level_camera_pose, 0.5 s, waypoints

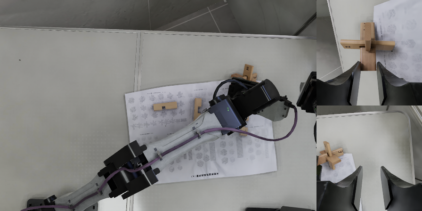R 385 855 194, 9 60 80, 99 0 -11, 31. L 236 961 222, 45 75 49, -9 58 -81, 27. Camera 1028, 0 99 17, 100 0 0
R596714299509560580599500489031 L559740305545575549491558419027

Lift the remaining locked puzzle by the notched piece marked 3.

R596714299509560580599500489032 L550731305554570547519544412000
